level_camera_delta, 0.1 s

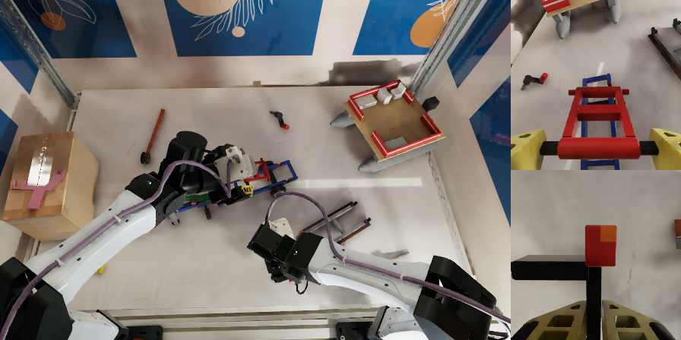R 73 862 212, -5 97 25, 94 -4 33, 8. L -24 698 372, 72 56 42, 32 27 -91, 67. Camera 905, 0 88 48, 100 0 0

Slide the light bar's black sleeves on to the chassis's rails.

R500500500500500500492 L509513512495499498459
